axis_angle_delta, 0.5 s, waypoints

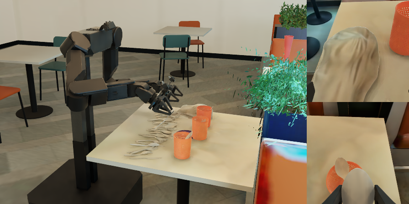R 550 -285 235, 84 0 -55, 2 -100 4, 33. L 440 251 117, 92 5 -38, 4 -100 -2, 99. Camera 1003 -1722 833, -33 88 -34, 94 35 0

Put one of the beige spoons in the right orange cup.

right position: 5.9 2.6 2.9; rotation: 0.07 -0.99 -0.14 20.2; gripper: 2.7
